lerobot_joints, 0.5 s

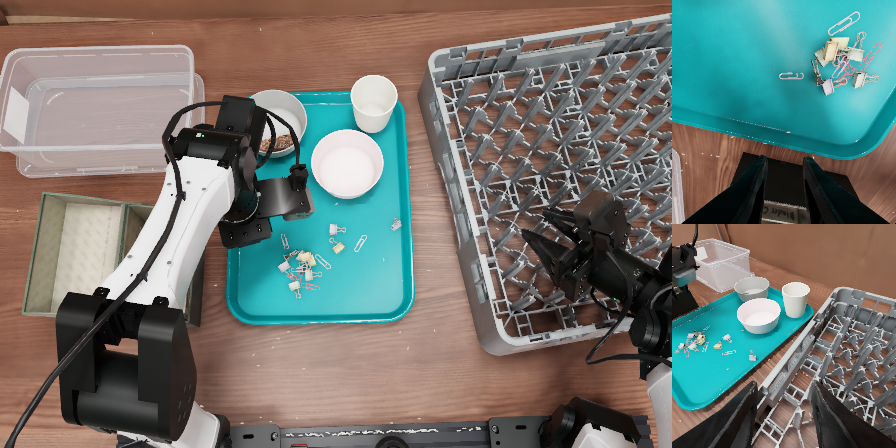R joints -21 53 30 -22 -55 -37, 272 -206 204, 69 60 -40, 65 -76 -1, 39. L joints -12 102 75 -63 0 64, 316 189 111, 0 0 -100, -97 -25 0, 27. Camera 61 61 906, 30 0 -95, -3 -100 -1
{"right_j1.pos": -21.2, "right_j2.pos": 53.3, "right_j3.pos": 30.1, "right_j4.pos": -21.5, "right_j5.pos": -54.8, "right_j6.pos": -36.8, "right_grip.pos": 42, "left_j1.pos": -12.0, "left_j2.pos": 101.7, "left_j3.pos": 75.1, "left_j4.pos": -63.3, "left_j5.pos": -0.5, "left_j6.pos": 64.2, "left_grip.pos": 29}

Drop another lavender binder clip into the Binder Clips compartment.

{"right_j1.pos": -21.2, "right_j2.pos": 53.3, "right_j3.pos": 30.1, "right_j4.pos": -21.5, "right_j5.pos": -54.8, "right_j6.pos": -36.8, "right_grip.pos": 43, "left_j1.pos": -23.3, "left_j2.pos": 110.3, "left_j3.pos": 80.2, "left_j4.pos": -60.2, "left_j5.pos": -0.9, "left_j6.pos": 62.3, "left_grip.pos": 27}
